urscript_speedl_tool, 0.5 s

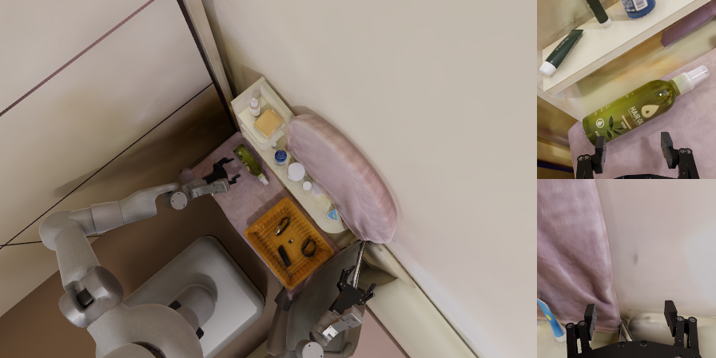R 269 1250 -162, 63 26 73, 75 2 -66, 71. L -133 1514 195, 72 51 48, 34 34 -87, 58. Camera 1577, 0 99 10, 100 0 0

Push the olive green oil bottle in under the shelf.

speedl(in_tool([0.000, 0.000, 0.000, 0.00, 0.00, 0.00]), a=5) # right
rq_move(0) # right
speedl(in_tool([-0.044, 0.013, 0.023, 0.25, 0.39, -0.82]), a=5) # left
rq_move(41) # left
